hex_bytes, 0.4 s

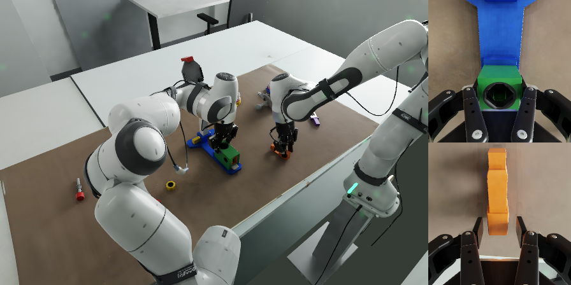R 320 835 781, 21 95 -22, 73 0 68, 46. L 36 800 774, -1 100 0, 80 1 60, 55. Camera 868, 0 70 71, 100 0 0

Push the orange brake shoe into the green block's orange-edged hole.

8027FB8018008008007AA7FD7FC800800800800D39
